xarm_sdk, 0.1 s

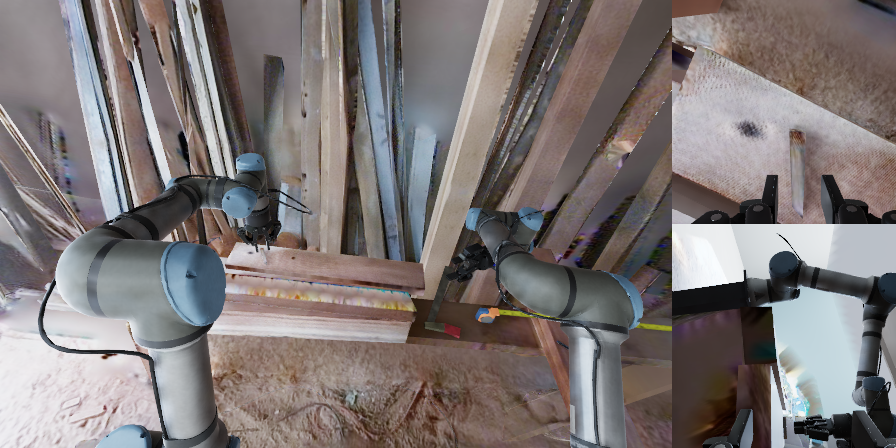R 590 -344 228, -50 87 7, 15 1 99, 68. L 604 269 236, -11 -1 -99, 41 -91 -4, 32. Camera -80 -13 1085, 69 4 -72, 9 -100 3
right.set_servo_cartesian([589.5, -343.5, 228.0, 86.2, -8.1, -149.6])
right.set_gripper_position(660)
left.set_servo_cartesian([604.3, 268.7, 235.9, -178.0, 5.8, 24.6])
left.set_gripper_position(310)

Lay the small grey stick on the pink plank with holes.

left.set_servo_cartesian([601.9, 288.4, 291.8, -178.0, 5.7, 24.6])
left.set_gripper_position(447)
